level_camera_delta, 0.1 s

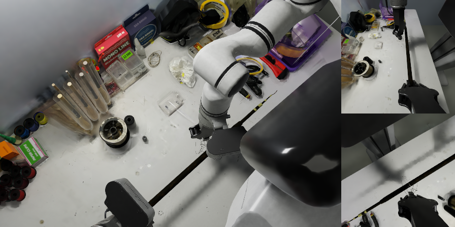R 92 764 192, 2 100 -8, -98 0 -22, 0. L -59 748 11, 31 91 28, 66 0 -75, 15. Camera 850, 0 95 32, 100 0 0

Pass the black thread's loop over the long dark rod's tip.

R498513501500500500499 L499514500500500500485
